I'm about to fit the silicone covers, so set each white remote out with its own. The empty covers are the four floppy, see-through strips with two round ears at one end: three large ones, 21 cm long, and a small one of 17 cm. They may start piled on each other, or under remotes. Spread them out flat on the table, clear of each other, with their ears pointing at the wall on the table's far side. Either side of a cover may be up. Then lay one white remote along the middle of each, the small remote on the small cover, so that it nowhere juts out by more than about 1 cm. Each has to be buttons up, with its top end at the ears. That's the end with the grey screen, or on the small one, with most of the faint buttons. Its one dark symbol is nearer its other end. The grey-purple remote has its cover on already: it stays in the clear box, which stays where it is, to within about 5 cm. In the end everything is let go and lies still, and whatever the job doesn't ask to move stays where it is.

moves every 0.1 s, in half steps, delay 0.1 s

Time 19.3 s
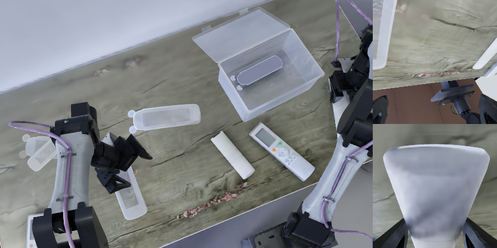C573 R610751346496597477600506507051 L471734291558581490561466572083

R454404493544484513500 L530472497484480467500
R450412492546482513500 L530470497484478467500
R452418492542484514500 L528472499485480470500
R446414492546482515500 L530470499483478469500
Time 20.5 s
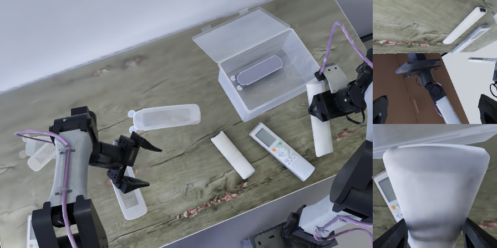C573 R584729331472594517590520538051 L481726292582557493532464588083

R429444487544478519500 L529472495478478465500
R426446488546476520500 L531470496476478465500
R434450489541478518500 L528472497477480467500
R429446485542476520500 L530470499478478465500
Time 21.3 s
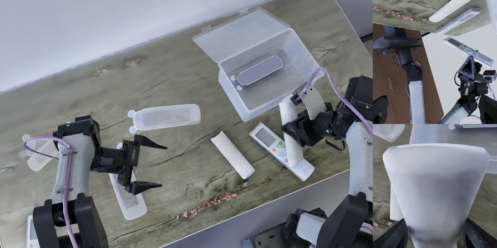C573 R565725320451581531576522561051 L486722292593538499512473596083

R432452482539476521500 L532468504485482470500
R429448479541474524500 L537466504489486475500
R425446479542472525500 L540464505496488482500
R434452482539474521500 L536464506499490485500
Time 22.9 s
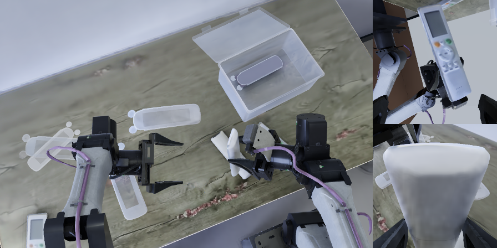C573 R527718299414545524529505596051 L497718293597524506499480598083

R444434477533474528500
R446432480535476528500
R444434473535474528500
R451434477532476525500
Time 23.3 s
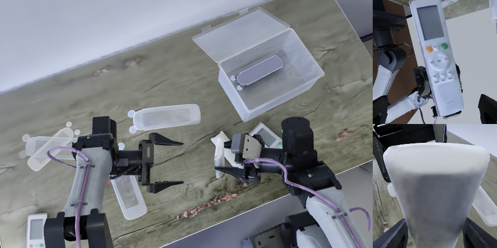C573 R518716295408536515515499599051 L497717293597523506499480598083

R460432487530482525500
R468436489528486522500
R474444489525488521500
R478448491522490518500
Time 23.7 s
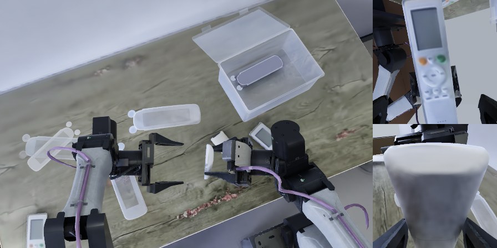C573 R513713292405530509507493599051 L497717292597523506499480598083

R480450491522492518500
R482450492522492516500
R483452494520492515500
R484454497520494515500
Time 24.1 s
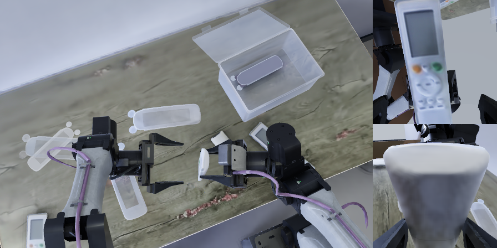C573 R509712290404526505502490599051 L497717292597523506499480598083

R489456501518496515500
R493456502519498513500
R497458503517500512500
R497460501515500511500
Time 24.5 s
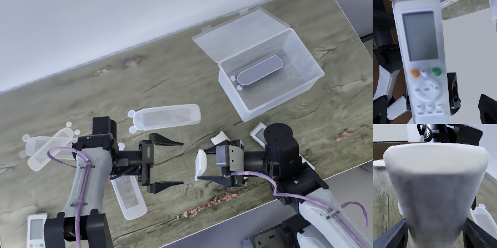C573 R508711289403525503500488599051 L497717292597523506499480598083

R497460501515500511500
R497460501515500511500
R497464501516500509500
R499474502512500508500
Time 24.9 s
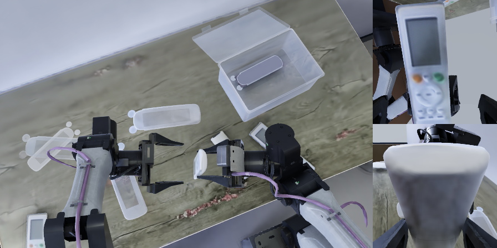C573 R508709289403523504500485599051 L497717292597523506499480598083

R499484502507500504500
R499492502
hold
hold
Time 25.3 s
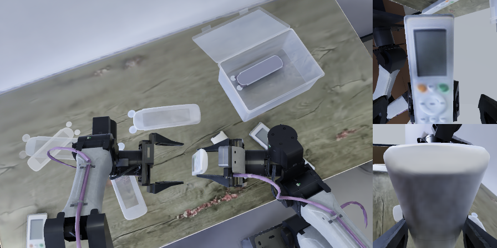C573 R508706290402520505501481598051 L497717292597523506499480598083

hold
L515502501500500500495
L525504500500500500495
L534502501502500501494
L528500509504498501494
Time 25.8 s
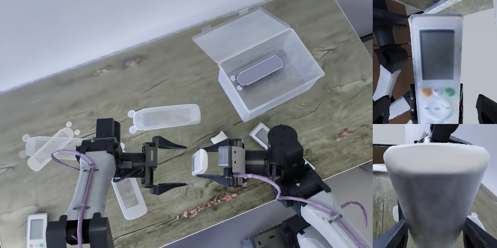C573 R508706290402520505501481598051 L500718291597524504500482598078

L520498517504498499494
L515500518504496499495
L516502516
L517502512
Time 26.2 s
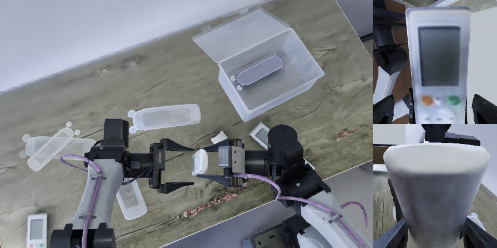C573 R508706290402520505501481598051 L504718290597524505500482598071

L516498516
L509498518
L503498516
L500498513
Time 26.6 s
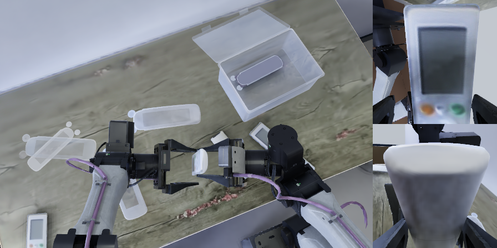C573 R508706290402520505501481598051 L506718291597523505499482598070

L501498511
L499498508
L499498508
L500498506
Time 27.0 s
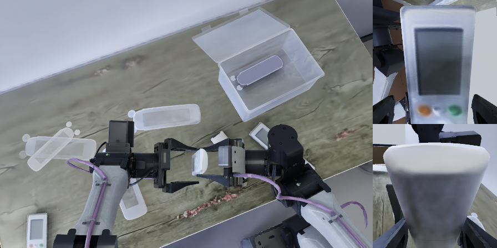C573 R508706290402520505501481598051 L506718291597523506499482598070

L501500504
hold
hold
hold
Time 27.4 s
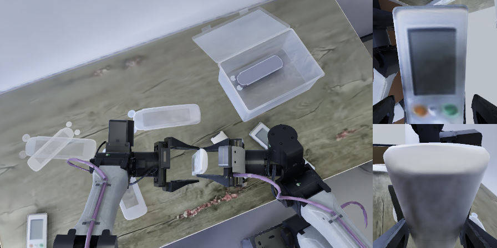C573 R508706290402520505501481598051 L506718292597523506498480598070

hold
L500500500500500500495
L500500500500500500495
L500500500500500500490
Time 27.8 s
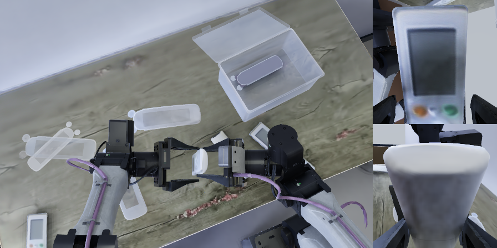C573 R508706290402520505501481598051 L507718292597523506498480598067

L500500500500500500490
L500500500500500500490
L500500500500500500490
L500500500500500500490
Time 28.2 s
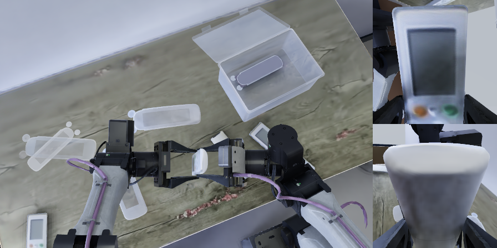C573 R508706289402520504501481598051 L507718292597523506498480598053

L500500500498500499490
L500500500498502499495
L500500500498502499495
L500498500500500500495
